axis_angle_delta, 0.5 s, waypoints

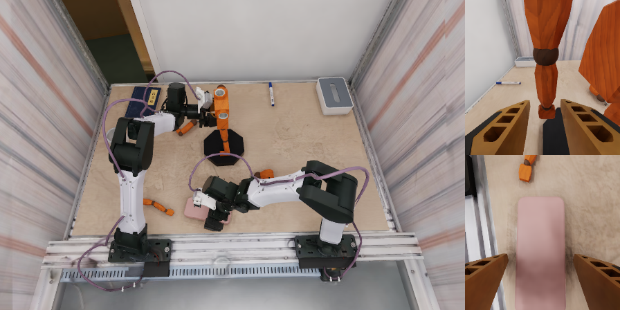R 128 72 32, 11 49 -87, 98 -21 0, 93. L 467 28 144, 6 -99 -14, -100 -6 -1, 43. Camera -171 4 939, 50 -1 -87, -2 -100 0

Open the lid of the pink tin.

right gripper: 8.2
left rotation: -0.15 0.87 -0.48 0.1; gripper: 4.2
